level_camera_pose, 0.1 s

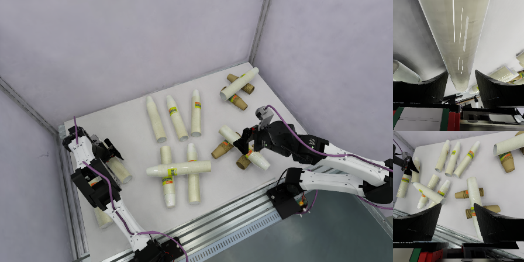R 179 780 433, -63 45 64, 77 28 57, 85. L -374 974 410, 23 96 18, 70 -29 65, 71. Camera 1002, 0 86 51, 100 0 0
R545695358437545564577528557085 L406743353523596518570471565071

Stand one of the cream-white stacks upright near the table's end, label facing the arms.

L407747353522596518569472566060
